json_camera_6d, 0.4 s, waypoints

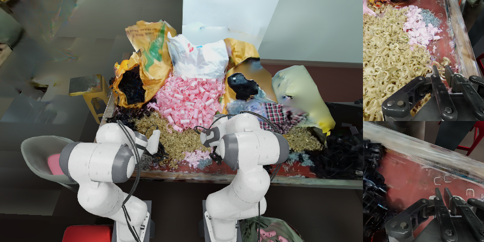R 240 268 1242, 7 87 49, -96 20 -21, 12. L -92 219 1208, 69 42 58, -8 85 -53, 18. Camera 1241, 2 -54 -84
{"right": {"position": [0.240, 0.268, 1.242], "rotation": [0.284, 0.455, -0.844, -0.956, 0.202, -0.213], "gripper": 0.012}, "left": {"position": [-0.092, 0.219, 1.208], "rotation": [0.715, -0.322, -0.620, -0.075, 0.847, -0.526], "gripper": 0.018}}

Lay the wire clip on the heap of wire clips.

{"right": {"position": [0.240, 0.276, 1.254], "rotation": [0.295, 0.428, -0.854, -0.944, 0.270, -0.190], "gripper": 0.012}, "left": {"position": [-0.219, 0.223, 1.214], "rotation": [0.791, -0.280, -0.544, -0.070, 0.842, -0.535], "gripper": 0.000}}
